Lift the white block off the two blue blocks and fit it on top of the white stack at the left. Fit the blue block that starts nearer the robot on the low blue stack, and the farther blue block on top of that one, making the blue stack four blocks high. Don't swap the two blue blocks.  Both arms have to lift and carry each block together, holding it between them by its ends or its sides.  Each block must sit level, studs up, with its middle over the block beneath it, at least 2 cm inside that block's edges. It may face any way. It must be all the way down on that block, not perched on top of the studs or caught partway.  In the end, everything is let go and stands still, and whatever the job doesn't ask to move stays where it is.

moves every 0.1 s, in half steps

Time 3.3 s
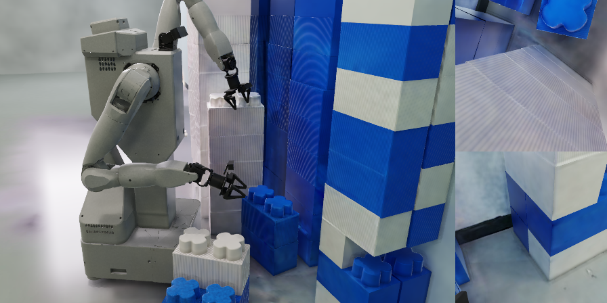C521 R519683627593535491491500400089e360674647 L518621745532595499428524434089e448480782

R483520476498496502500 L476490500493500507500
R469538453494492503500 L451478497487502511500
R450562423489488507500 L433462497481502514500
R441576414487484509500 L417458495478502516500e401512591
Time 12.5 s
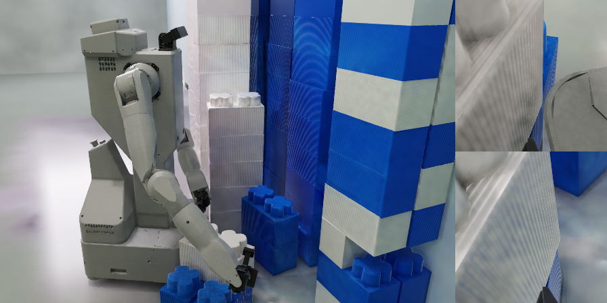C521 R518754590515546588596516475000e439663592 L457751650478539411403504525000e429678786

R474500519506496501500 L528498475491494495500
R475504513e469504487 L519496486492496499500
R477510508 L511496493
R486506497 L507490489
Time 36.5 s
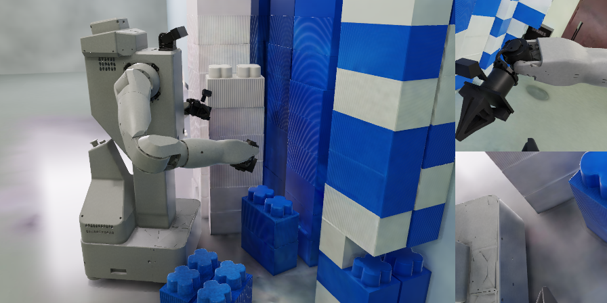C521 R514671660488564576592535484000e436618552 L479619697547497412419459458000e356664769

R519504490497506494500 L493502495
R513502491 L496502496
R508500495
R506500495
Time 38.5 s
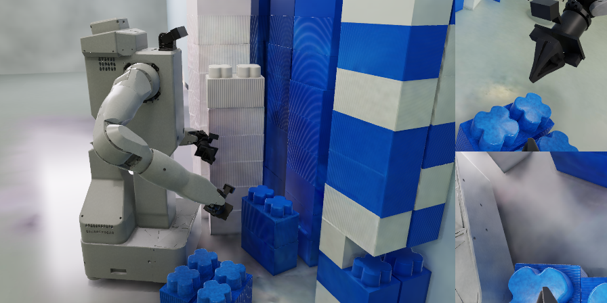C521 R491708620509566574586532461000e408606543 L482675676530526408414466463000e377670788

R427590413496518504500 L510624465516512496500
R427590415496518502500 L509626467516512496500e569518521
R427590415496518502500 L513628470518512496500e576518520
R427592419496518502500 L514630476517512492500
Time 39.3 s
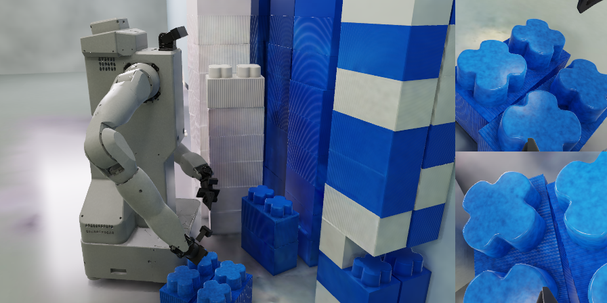C521 R472736591527569568576528442000e400607544 L480723662514540410406478475000e398676788

R402628426496524504500 L519630486513514487500
R408620445494520505500 L512632485511516487500
R432606461496518500500 L503626476509520487500
R449592477498518498500 L502616478507520487500e572514460
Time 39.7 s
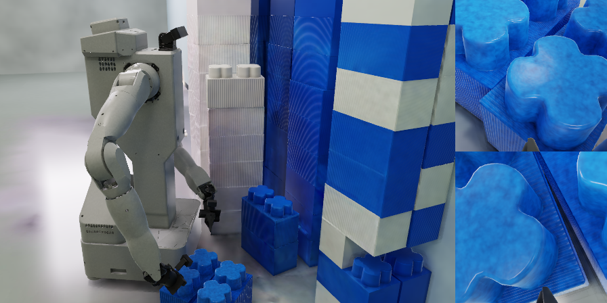C521 R455762576537572559565526428000e397621549 L479754659506547412401490488000e411680780

R460588482498518498500 L510606483507518487500e574512458
R463576490498514500500 L519588492505516487500
R466568498498512500500 L524576496505512487500
R478538504500506500500 L514540495503506494500
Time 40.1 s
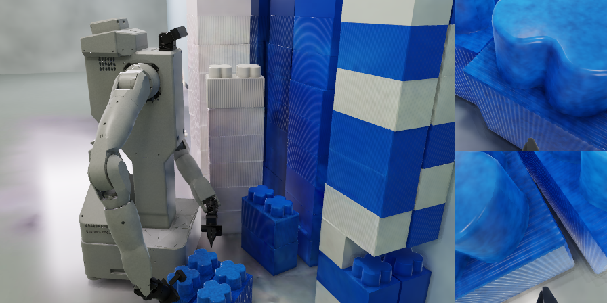C521 R450775572544572553558523422000e396631555 L480772658500550414400498498000e421682773

R487516509 L505510491
R495502507 L501494492
R494500501 L504498498
R494500501 L504498500
hold
R490518497 L502520498500502502500
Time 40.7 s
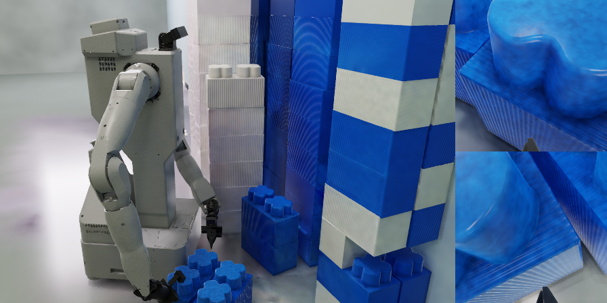C521 R450776574544571554558523422000e396634556 L480773657500550413400498499000e423682771

R481536494498502500500 L502542498502506502500
R479552496 L503560494506508503500
R481558514500504500500 L507566491508508503500
R485560528500502498500 L511562489506508503500
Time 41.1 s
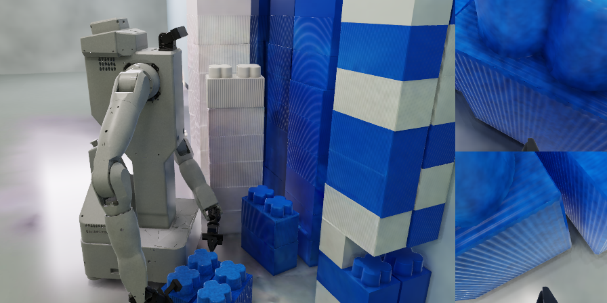C521 R447785570546573551556521420000e396641561 L480785657494553416400495504000e428683762

R487558526 L509558489506508503500
R495544531500502500500 L504538481504508502500
R504528534 L495522472502506502500
R510514539 L489506469
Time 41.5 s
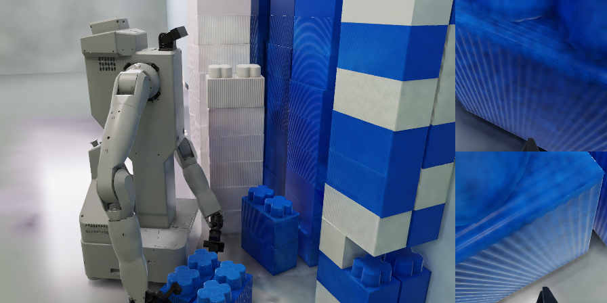C521 R446792575548572550555520419000e396648567 L481793655490556418400493507000e434682753

R513506533 L485498467498504500500
R509502529 L487496473
R509502527e490504505 L490494477
R506502523e490504505 L488492483
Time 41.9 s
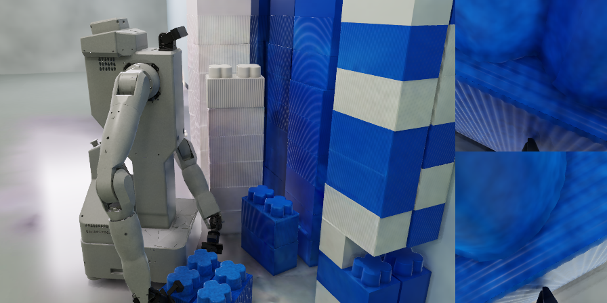C521 R447793580546573550555520419000e396648567 L478791650489555417401494509000e434682750

R503502532 L484490480
R494504537 L480490478
R498502542 L475490476
R498502542506498499500 L473490477
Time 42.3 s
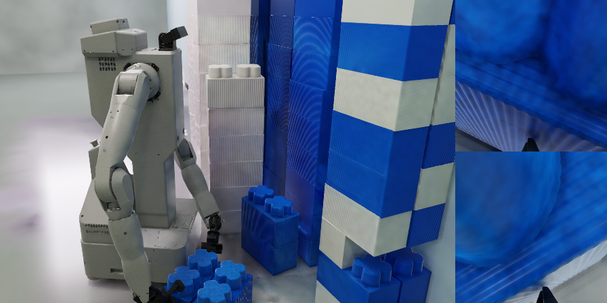C521 R449793579548574546553517417000e395648566 L479792650491557418400494507000e433682751

R497502547506496499500 L471490477
R497502545506496499500 L471490477496504502500
R499502544508494499500 L473490477496506502500e500500500
R497502545508494501500 L473490477496506502500e500500498
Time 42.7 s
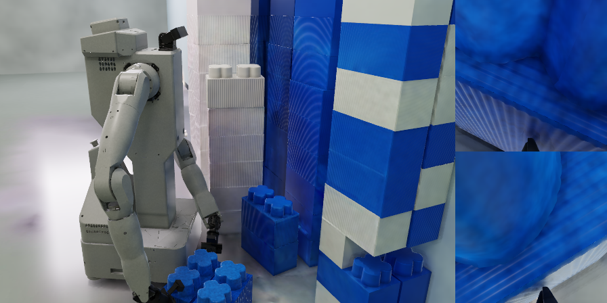C521 R448793579549575545552517416000e395647566 L478792650492557419400494506000e432683751

R499502544508494501500 L474490479496506502500
R499502546508494499500 L475488476496506502500
R499502546508494499500 L475488476496506502500
R496502543508494499500 L478490478496506502500
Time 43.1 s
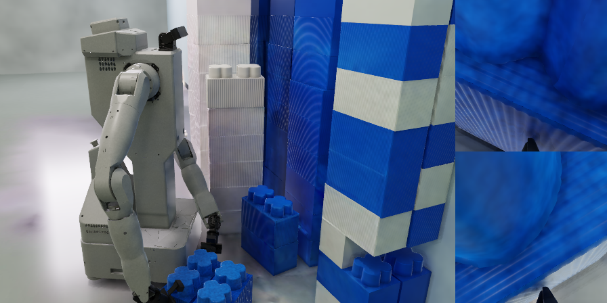C521 R448793579549575545553517417000e395647566 L478792650491558419400494507000e433682752

R498502542508494499500 L478490478496506502500
R498502542508494499500 L478490478496506502500
R498502542508494499500 L478490478496504502500
R498502542508494501500 L478490478496504502500
R498502542508494501500 L478490478496506502500
R496502543508494499500 L478490478496506502500
R494502543508494501500 L478490478496504502500
R496502543508494501500 L476490478496504502500
R498502542508494499500 L478490480496506502500
R496502543508494501500 L478490480496506502500
R500500500500500500500 L500500500500500500500
hold
R501500508 L496498496
R501500508 L496498496
R502502516504496500500 L493494489
R502502522506494501500 L490490483496502502500
R503502528508492501500 L486486477
R505502532508492499500 L485484471494502503500
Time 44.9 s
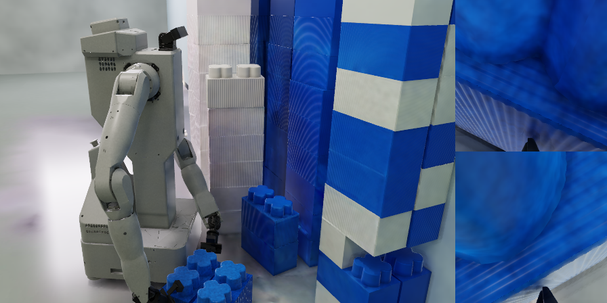C521 R447793579546574548554519418000e395648567 L478792649491558419400494507000e433683752

R507502533506494499500 L485484471
R508502535506496497500 L485484471494502501500
R508502535506496497500 L485484471494502501500
R508502535506496499500 L485484471494502501500
R508502535506498499500 L485484471494502501500
R508502535506498499500 L485484471494502501500
R507502533506498499500 L485484471494502501500
R508502535506498499500 L485484471494502501500
R508502535506498499500 L485484471494502501500
R507502533506498499500 L485484471494504501500
R508502535506498499500 L485484471494504501500
R508502535506498499500 L485484471494502501500
R507502533506498499500 L485484471494502501500
R507502533506498499500 L485484471494504501500
R508502535506498499500 L485484471494504501500
R508494535 L485474471494502501500
R506486536 L485466469494502501500
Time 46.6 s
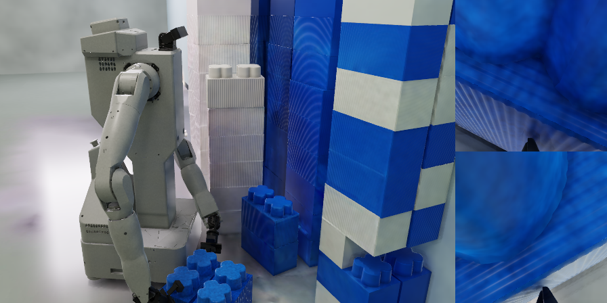C521 R447793579546575548554519418000e395647566 L478791649491559420400493506000e432683753

R502472540506498497500 L485452473490504503500
R501458544508498495500 L484446478490504503500
R501446544510496495500 L486434477488502501500
R506440538510498497500 L478432480490502503500
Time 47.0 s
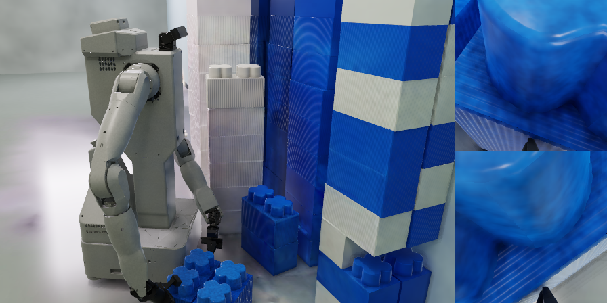C521 R445786581546575547553519418000e393640561 L479782649492556418400494505000e429683759

R510436535510496497500 L472432483490500505500
R511436533508496495500 L476434482492498503500
R511438529508496495500 L481448494
R508446519 L483450496496498502500
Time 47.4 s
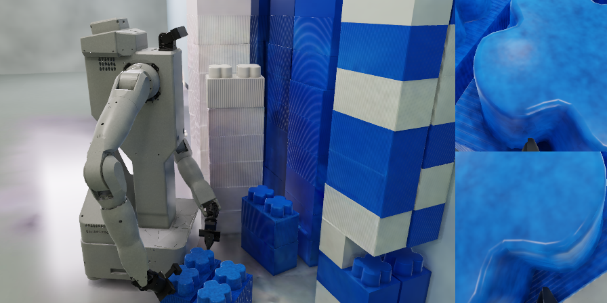C521 R445775585546574550555521419000e392630555 L476771647493554416400492504000e425683766

R507454509 L487454493494498503500
R511460507 L489456491494500503500e498496524
R511474507 L491474493e504498516
R511486509 L495486494
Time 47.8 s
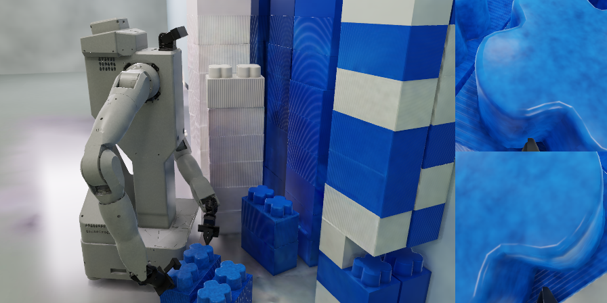C521 R445770585545574550555521419000e391625552 L475766647493553415400491503000e424682770

R511492511 L495492492
R511494511 L495492492
R511494511 L495494492
R511494511 L495494492
R509494511 L495494492
R507494509 L495494494
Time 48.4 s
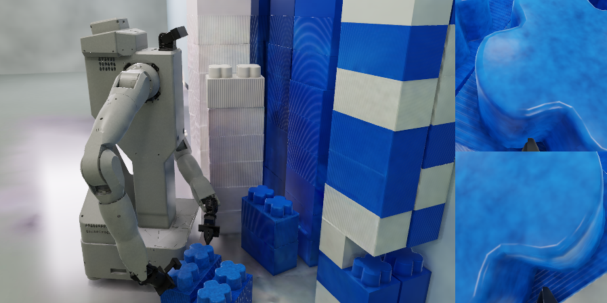C521 R445770585545574550555521419000e391625552 L476765647493553415400492503000e424682769

R507496509 L493496495
R507496509 L493496495
R507496507 L493496495
R505496508 L493496495
R505496508 L493496495
R505496508 L493496495
R505496508 L493496495
R505496508 L493496495
R505496508 L493496495
R505496508 L493496495
R507496513 L493496489
R510496517 L490496483
R512496521 L488496481
R511496525 L486496477
R510496523 L484496480
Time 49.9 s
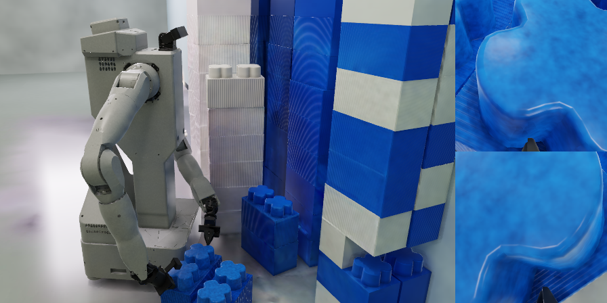C521 R445770584546575548554520418000e391625552 L477766647494553416400492502000e424682769

R510494523506498497500 L484494482
R510494523506498497500 L484492482
R511494525506498497500 L484492482
R510494523506498497500 L482492482
R510494523506498497500 L482492482
R511494525506498497500 L482492482
R510494523506498497500 L482492482
R510494523506498497500 L482492482
R510494523506498497500 L482492482
R510494523506498497500 L482492482
R510494523506498497500 L482492482
R511494525506498497500 L482492482
R510502523506498497500 L486500481
R510512523506498497500 L488510481
R510520523506498495500 L492516479
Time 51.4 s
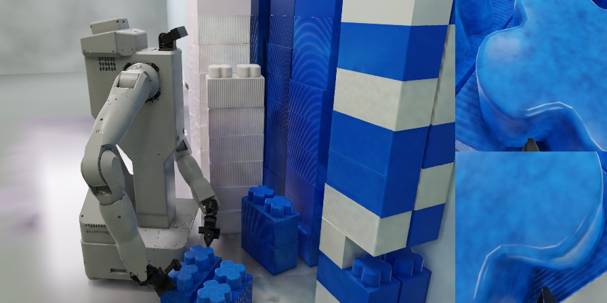C521 R445772584546575548554520418000e391626552 L476768646494554416400492502000e425682767

R515524525506498495500 L496518480
R515520525506496495500 L496514482
R515514525506496497500 L494510483
R514508523506498497500 L492504483
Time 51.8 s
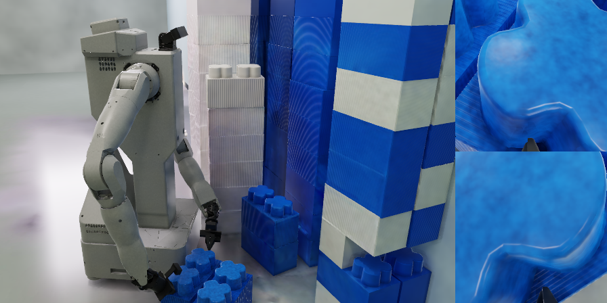C521 R445776584546575548554520418000e392631555 L478772646494553415400492502000e427683764

R512504523506498495500 L490504485
R512502523506498495500 L487502487
R511500525506498497500 L485500488
R509500525 L483500490
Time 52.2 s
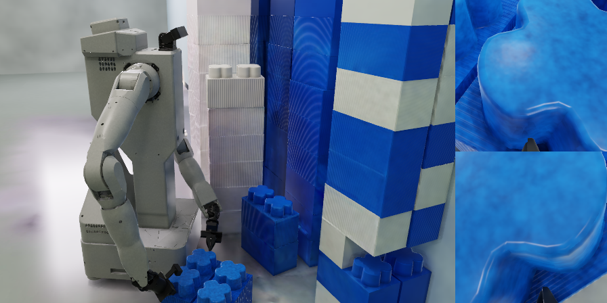C521 R446777584547574549554520418000e392632555 L479772645494553415400492502000e428683763

R507500525 L483498490
R507498525 L483500490
R507498525 L481500490
R507500525 L483498490
R507500525 L483498490
R507498525 L483500488
R509498525 L481500490
R509500525 L481498488
R509498525 L483498490
R509498525 L483498490
R509500527508496495500 L483500492508506501500
R509498531511496493500 L485500493518508498500
R512498535515496488500 L488498497530510497500
R514498541517494486500 L490498503536512498500
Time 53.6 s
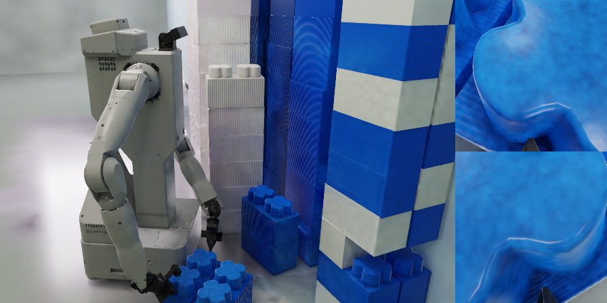C521 R446777584548571551555521419000e392633556 L479773646493563423400493504000e429682764

R519498548520494484500 L497496510540508502500
R524498556522494484500 L502498516543504504500
R529500567522494484500 L509498527539496508500
R532500575522494484500 L512498535538490514500
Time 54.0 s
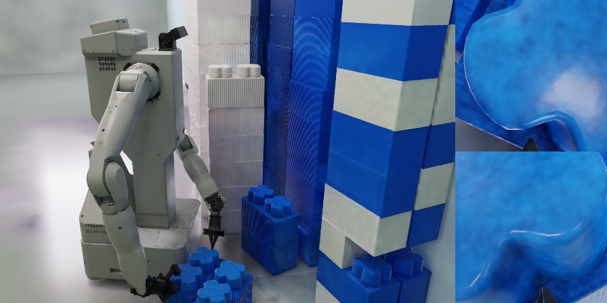C521 R449777590553558562561525424000e392640561 L482773652490585449401489501000e435682764

R537500583520494484500 L516496541530482519500e520496502
R541502586520494484500e497556547 L521494544524474520500e513498505
R544500592521494486500e495556551 L521494550516468520500
R536504597519496488500 L518496552510464519500
